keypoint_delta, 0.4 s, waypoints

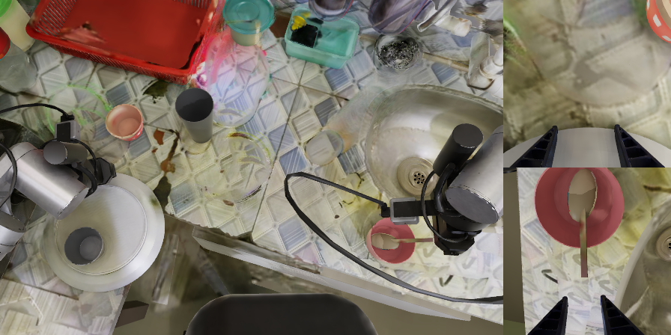R 375 727 102, 12 98 -14, 10 12 99, 30. L -325 846 245, -7 93 35, 98 0 20, 50. Camera 859, 3 95 30, 100 -3 0

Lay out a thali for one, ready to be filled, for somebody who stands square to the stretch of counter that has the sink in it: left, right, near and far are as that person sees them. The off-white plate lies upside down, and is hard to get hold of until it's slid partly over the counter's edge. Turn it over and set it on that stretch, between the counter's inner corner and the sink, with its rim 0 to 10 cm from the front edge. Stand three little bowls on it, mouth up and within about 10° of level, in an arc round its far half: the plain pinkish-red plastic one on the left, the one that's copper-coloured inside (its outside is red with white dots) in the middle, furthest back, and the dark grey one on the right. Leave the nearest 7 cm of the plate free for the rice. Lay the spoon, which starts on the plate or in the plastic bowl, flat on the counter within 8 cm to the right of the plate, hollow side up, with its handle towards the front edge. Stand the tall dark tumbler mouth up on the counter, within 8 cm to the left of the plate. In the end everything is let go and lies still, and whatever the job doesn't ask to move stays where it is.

R500500500500500504500499495 L504503476504503497496502495
